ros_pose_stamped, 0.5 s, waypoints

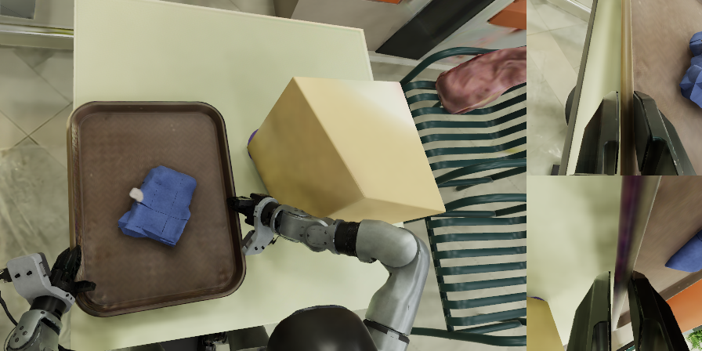R 323 -30 82, 43 44 -79, -8 89 45, 9. L 226 269 75, 83 -23 -50, 9 -83 54, 9. Camera 136 212 870, 28 -36 -89, -6 -93 35
right_pose: {position: {x: 0.3234, y: -0.0300, z: 0.0823}, orientation: {x: 0.013, y: 0.946, z: 0.234, w: 0.223}}
right_gripper: {position: 0.0094}
left_pose: {position: {x: 0.2256, y: 0.2687, z: 0.0748}, orientation: {x: 0.849, y: 0.175, z: 0.443, w: 0.229}}
left_gripper: {position: 0.0092}

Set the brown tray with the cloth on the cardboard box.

right_pose: {position: {x: 0.3673, y: -0.0089, z: 0.2313}, orientation: {x: 0.084, y: 0.926, z: 0.261, w: 0.261}}
right_gripper: {position: 0.0000}
left_pose: {position: {x: 0.3132, y: 0.3006, z: 0.2084}, orientation: {x: 0.849, y: 0.100, z: 0.452, w: 0.254}}
left_gripper: {position: 0.0000}
